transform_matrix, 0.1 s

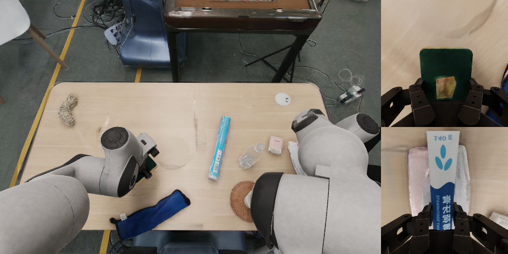R 495 -498 42, 0 1 -100, -10 100 1, 29. L 408 191 75, -2 0 -100, -69 -73 1, 56. Camera 236 -10 891, 40 1 -91, 4 -100 0
right matrix: -0.995 -0.099 0.002 0.495 -0.099 0.995 0.007 -0.498 -0.003 0.007 -1.000 0.042; gripper: 0.029
left matrix: 0.727 -0.687 -0.023 0.408 -0.687 -0.727 0.004 0.191 -0.019 0.013 -1.000 0.075; gripper: 0.056

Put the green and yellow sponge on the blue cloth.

right matrix: -0.995 -0.104 0.003 0.501 -0.104 0.995 0.002 -0.502 -0.003 0.002 -1.000 0.041; gripper: 0.010
left matrix: 0.678 -0.735 -0.005 0.380 -0.735 -0.678 0.004 0.165 -0.006 0.001 -1.000 0.086; gripper: 0.045
